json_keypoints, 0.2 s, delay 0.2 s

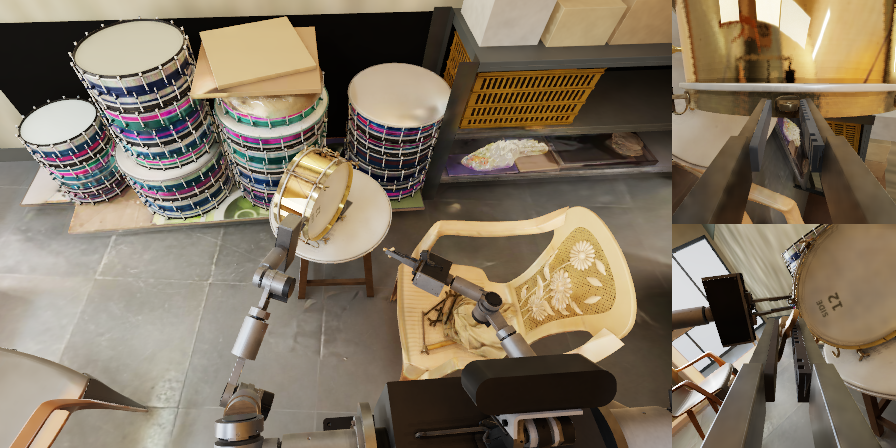R 532 23 362, 55 84 2, 72 -46 -53, 8. L 680 280 330, 84 -35 -41, 35 -24 91, 20. Camera -46 230 1328, 58 -4 -81, -7 -100 1
{"right": {"points": [466.4, -77.6, 359.2, 522.1, 29.1, 369.5, 542.4, 16.2, 354.5]}, "left": {"points": [579.1, 322.0, 379.5, 686.9, 275.4, 348.0, 673.2, 284.9, 312.0]}}

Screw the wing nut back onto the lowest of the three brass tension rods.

{"right": {"points": [466.1, -77.5, 359.3, 525.0, 27.3, 367.3, 539.3, 18.2, 356.7]}, "left": {"points": [575.9, 315.1, 380.2, 681.5, 273.4, 340.1, 674.5, 278.0, 322.0]}}
